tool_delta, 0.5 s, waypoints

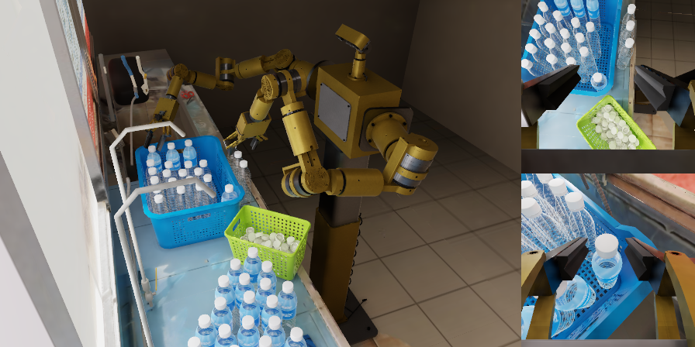R -464 896 1509, -28 64 -71, -93 0 37, 50. L -65 714 1187, -24 82 52, 91 0 41, 72. Camera 1110, 0 56 83, 100 0 0

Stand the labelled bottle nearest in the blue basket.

R522499459500499500504 L500500500500499499504
